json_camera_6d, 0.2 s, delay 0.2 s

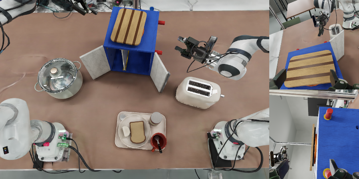R 226 -249 857, -84 -50 23, 8 30 95, 82. L -159 -385 724, 82 23 52, -22 97 -8, 85. Camera 1036, 0 -35 -94
{"right": {"position": [0.226, -0.249, 0.857], "rotation": [0.539, -0.815, 0.213, 0.079, 0.300, 0.951], "gripper": 0.082}, "left": {"position": [-0.159, -0.385, 0.724], "rotation": [0.526, 0.047, -0.849, -0.222, 0.972, -0.084], "gripper": 0.085}}

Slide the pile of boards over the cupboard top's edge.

{"right": {"position": [0.213, -0.246, 0.871], "rotation": [0.602, -0.750, 0.273, 0.009, 0.348, 0.937], "gripper": 0.082}, "left": {"position": [-0.152, -0.394, 0.807], "rotation": [0.469, -0.148, -0.870, -0.165, 0.954, -0.251], "gripper": 0.085}}
